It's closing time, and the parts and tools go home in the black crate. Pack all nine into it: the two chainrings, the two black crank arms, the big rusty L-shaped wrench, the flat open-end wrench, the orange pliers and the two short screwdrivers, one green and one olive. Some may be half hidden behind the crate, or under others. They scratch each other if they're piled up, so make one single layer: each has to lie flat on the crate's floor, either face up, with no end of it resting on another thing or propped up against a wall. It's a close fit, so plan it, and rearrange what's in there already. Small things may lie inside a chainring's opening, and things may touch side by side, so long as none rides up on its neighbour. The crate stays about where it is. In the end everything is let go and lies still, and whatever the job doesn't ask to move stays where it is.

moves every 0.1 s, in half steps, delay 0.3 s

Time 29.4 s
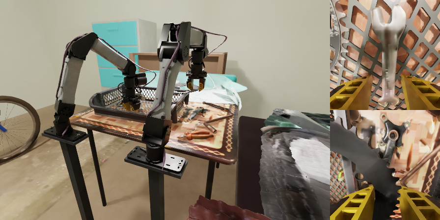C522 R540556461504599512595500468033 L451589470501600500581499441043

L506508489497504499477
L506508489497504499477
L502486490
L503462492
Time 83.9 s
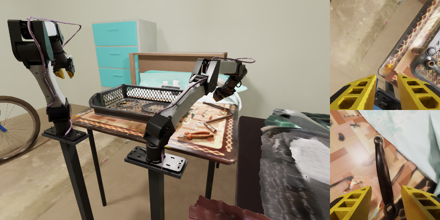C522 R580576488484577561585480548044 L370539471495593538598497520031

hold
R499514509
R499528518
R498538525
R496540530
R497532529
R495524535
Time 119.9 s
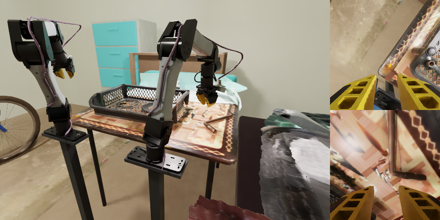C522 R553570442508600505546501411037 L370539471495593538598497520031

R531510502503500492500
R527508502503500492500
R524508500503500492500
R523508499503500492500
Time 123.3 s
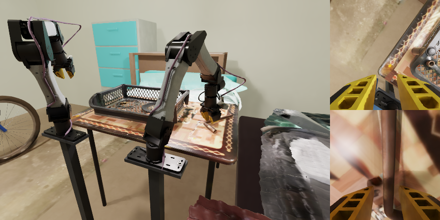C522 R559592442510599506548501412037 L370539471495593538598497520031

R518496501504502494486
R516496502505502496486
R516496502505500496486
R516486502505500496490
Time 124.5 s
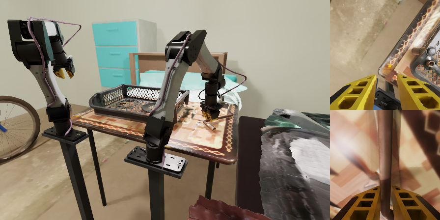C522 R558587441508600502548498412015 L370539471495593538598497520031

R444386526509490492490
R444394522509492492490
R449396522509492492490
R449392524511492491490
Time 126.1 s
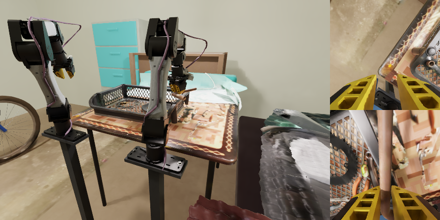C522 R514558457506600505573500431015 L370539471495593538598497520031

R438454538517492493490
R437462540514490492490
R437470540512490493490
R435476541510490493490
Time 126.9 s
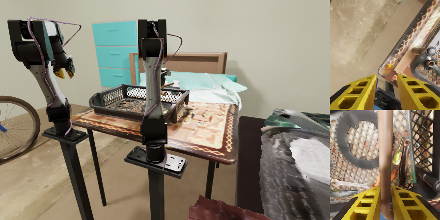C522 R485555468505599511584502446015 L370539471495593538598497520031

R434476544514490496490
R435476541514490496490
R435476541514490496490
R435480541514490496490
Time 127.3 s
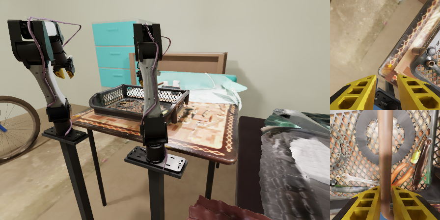C522 R472556473504599513588503454015 L370539471495593538598497520031

R435484541514490496490
R450506535511494495490
R463526529508496494490
R484540529506498493490
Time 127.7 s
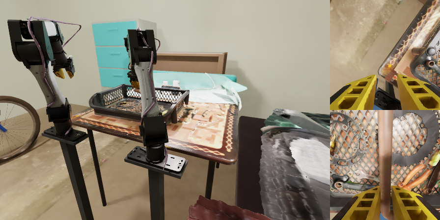C522 R460558478502599514592504460015 L370539471495593538598497520031

R495542533507500495490
R501536532507502495490
R505528531509502496490
R506516530509502496490
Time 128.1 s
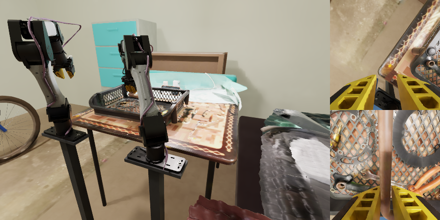C522 R454566479503599511593501464015 L370539471495593538598497520031

R508510529509502496490
R508506529509502496490
R510498528512502497490
R510492528512502497490
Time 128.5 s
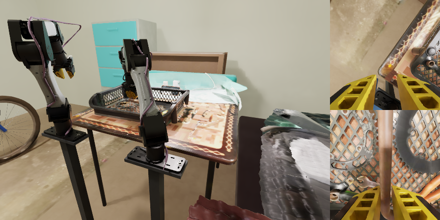C522 R454573480504600509593500464015 L370539471495593538598497520031

R511492526512502497490
R513496525509502496490
R514500522509502496490
R513496520509502496490
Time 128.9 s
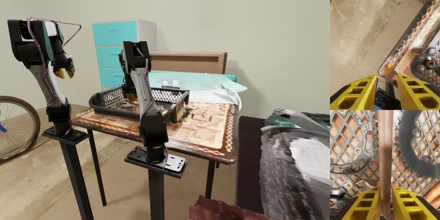C522 R453576482504600509593500464015 L370539471495593538598497520031

R513490520509502496490
R513484520509502496490
R513484520509502496490
R513480520511500495490
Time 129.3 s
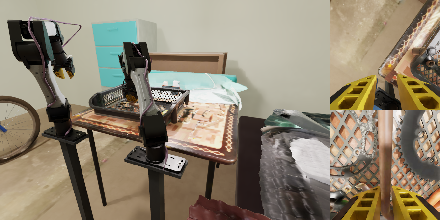C522 R453578482504600508593499464015 L370539471495593538598497520031

R511478521512500497490
R513476520512502497490
R513476520512502497490
R512476519512502497490
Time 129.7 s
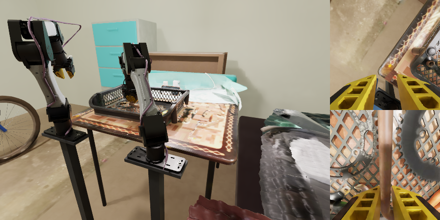C522 R453579482504600508593499464015 L370539471495593538598497520031

R512476519512500497490
R512476519509502496490
R514476518509502496490
R514474518509502496490
R512474519512502497490
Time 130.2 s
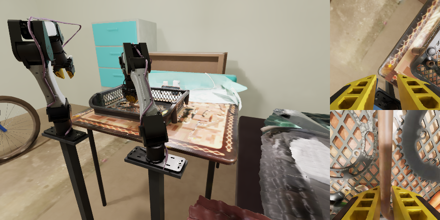C522 R453579482504600508593499464015 L370539471495593538598497520031

R512474519512502497490
R518488521512498497490
R526504519509496496490
R524514520510496498490
R521510524512496497490
R516496528514500498490
R515490529515500500490
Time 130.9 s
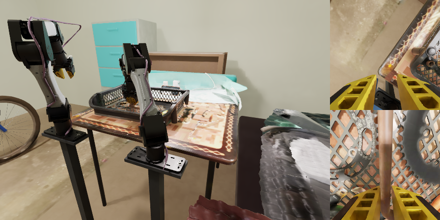C522 R454584481505600506594497466015 L370539471495593538598497520031

R515490529515500500490
R515490524514500498490
R516486526514502498490
R514486527513502499490
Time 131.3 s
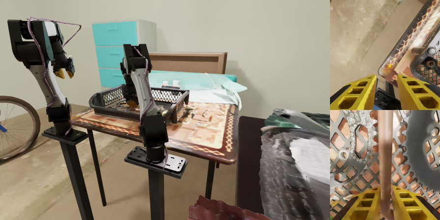C522 R454588481505600507594498467015 L370539471495593538598497520031

R514486522513502499490
R515486520510502498490
R514488518510502498490
R513486516508502499490
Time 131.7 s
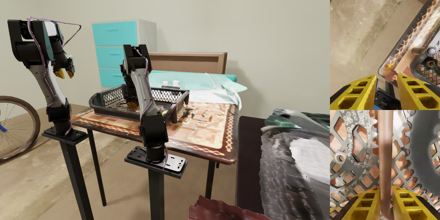C522 R454589482505599509594498467015 L370539471495593538598497520031

R515486515508502499490
R515486515508502499490
R515486515508502499490
R515486515508502499490
R514486513508502499490
R514488513506502499490
R514488513506502498490
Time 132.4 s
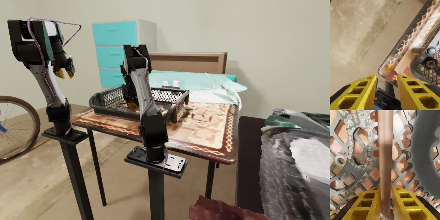C522 R454590483505599510594499467015 L370539471495593538598497520031

R514488513506502498490
R514486513506502498490
R514488513506502498490
R514488513506502498490
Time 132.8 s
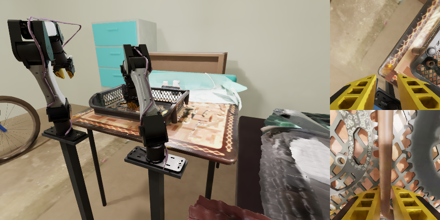C522 R454590483505599510594499467015 L370539471495593538598497520031

R514488513506502498490
R514486513506502498490
R518484516506502498490
R521484517506502498490
R522486516506502498490
R514488513
R505488511
R499488507
R499488507
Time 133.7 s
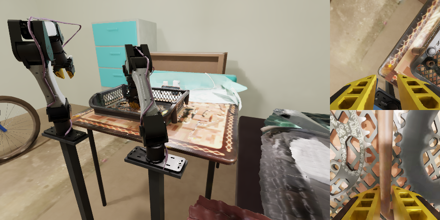C522 R457590484505599511594499465015 L370539471495593538598497520031

R499488507
R499488507
R499488507
R499488507
R499488507
R499488507
R498488505
R498488505
R499488507
R498488505
R497488503
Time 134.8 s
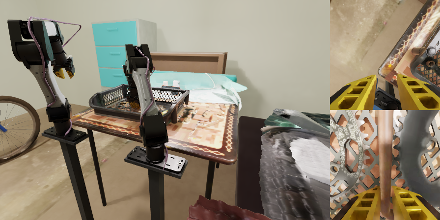C522 R458590484506599511594498466015 L370539471495593538598497520031

R495488504
R489488500
R481488497
R484488498
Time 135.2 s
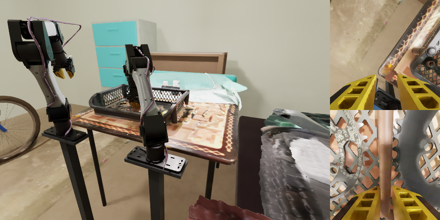C522 R458590484507599512594498466015 L370539471495593538598497520031

R488488498
R488490498503502503514
R488490498503502503509
R488490498502500504507
R489490494
R489490494
R489490494
R489490494
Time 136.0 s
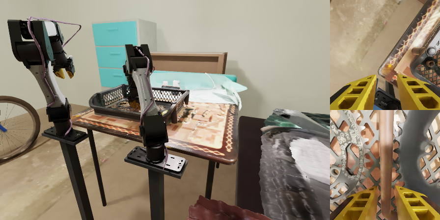C522 R458590485507599513594498466024 L370539471495593538598497520031

R489466494
R488442492
R491404484502498504500
R494374476504496505500
R502360445505488507500
R510358422506482508500
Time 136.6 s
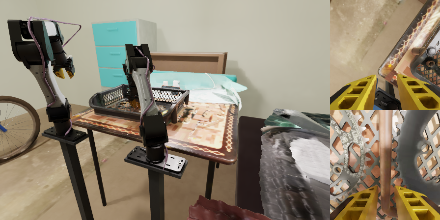C522 R458585485507599513594498466024 L370539471495593538598497520031

R514368402505476511500
R515382398503472512500
R514394400500470511500
R514402400500470511500
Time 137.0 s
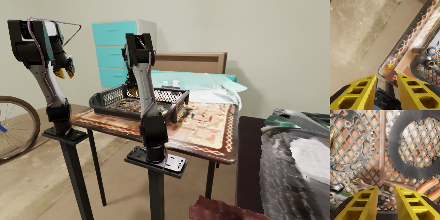C522 R460562477503598520596503471024 L370539471495593538598497520031

R506440428497476508500
R502476454494484507500
R497506477489492505500
R494520487488496503500
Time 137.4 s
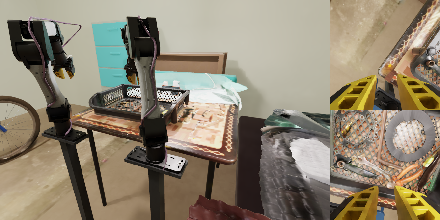C522 R462543464497596526599508485024 L370539471495593538598497520031

R496518491489498505500
R495516493491498504500
R495516493491498504500
R495516493492498506500
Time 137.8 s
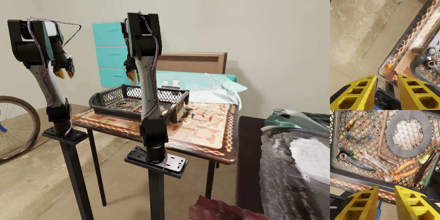C522 R463542462496597525599507488024 L370539471495593538598497520031

R496516495492498506500
R494516496492498506500
R494516496493500505500
R494516496493500505500
R494516496493500505500
R494514496493500505500
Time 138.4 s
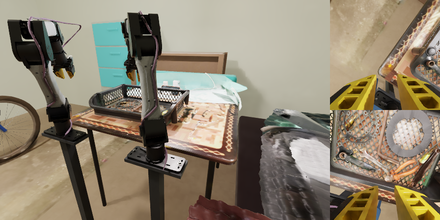C522 R463542462496597525599507488024 L370539471495593538598497520031

R494512496493500505500
R494512496493500505500
R494512496493500505500
R494512496493500505500
R494512496493500505500
R494512496493500505500
R497512497494500502500
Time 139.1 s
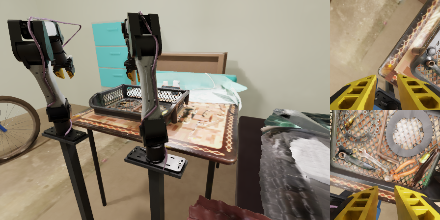C522 R463542462495597525599508488024 L370539471495593538598497520031

R499512498
R499512498
R500512500
R500510500
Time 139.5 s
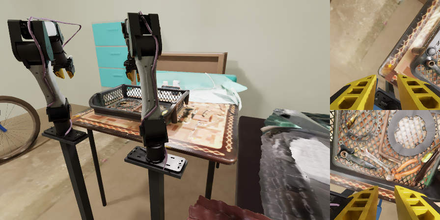C522 R462542461494597524599509488024 L370539471495593538598497520031

R500510500
R500510500
R500510500
R500510500
R500510500
R500506500
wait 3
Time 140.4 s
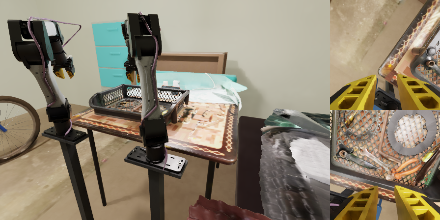C522 R462543461494597522599509488024 L370539471495593538598497520031

hold
hold
hold
hold
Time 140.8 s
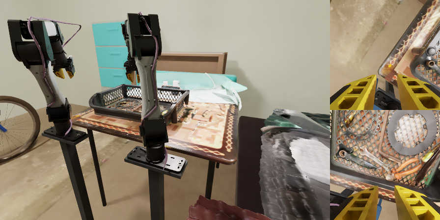C522 R462543461494597522599509488024 L370539471495593538598497520031

hold
hold
hold
hold
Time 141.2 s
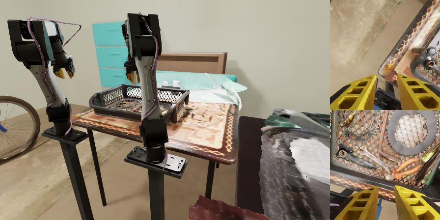C522 R462544461494597522599509488024 L370539471495593538598497520031

hold
hold
hold
hold
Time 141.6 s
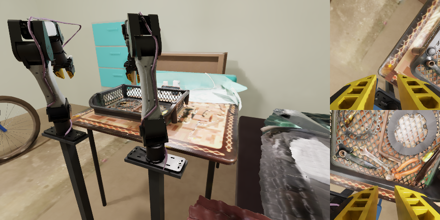C522 R462544461494597522599509488024 L370539471495593538598497520031

done
